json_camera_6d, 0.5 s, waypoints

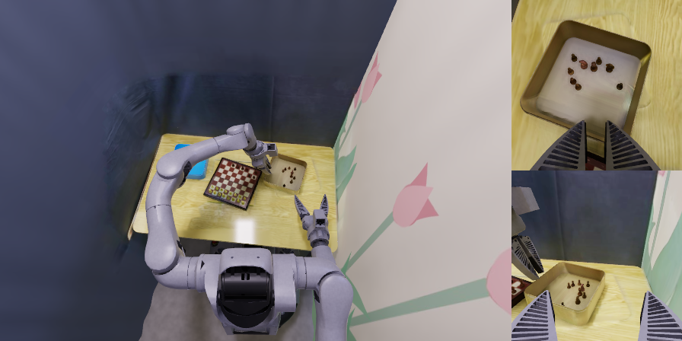R 241 119 1179, 0 -65 76, 100 -2 -2, 119. L 67 -2 1341, 36 44 83, 0 88 -47, 25. Camera 1272, -1 -47 -88
{"right": {"position": [0.241, 0.119, 1.179], "rotation": [-0.029, -0.756, -0.654, 1.000, -0.020, -0.021], "gripper": 0.119}, "left": {"position": [0.067, -0.002, 1.341], "rotation": [0.935, -0.164, -0.316, -0.003, 0.884, -0.468], "gripper": 0.025}}

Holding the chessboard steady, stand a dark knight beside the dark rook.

{"right": {"position": [0.241, 0.119, 1.179], "rotation": [-0.029, -0.756, -0.654, 1.000, -0.020, -0.021], "gripper": 0.119}, "left": {"position": [0.151, 0.024, 1.337], "rotation": [0.932, -0.214, -0.291, 0.057, 0.882, -0.467], "gripper": 0.025}}
